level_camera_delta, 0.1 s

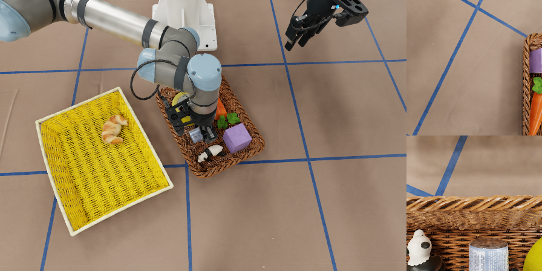R 14 763 370, 0 100 1, -46 -1 89, 56. L 281 564 559, -21 97 -11, -84 -24 -49, 56. Camera 803, 2 90 43, 100 -3 0

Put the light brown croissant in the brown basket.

R488448500500492500526 L500500500500500500499
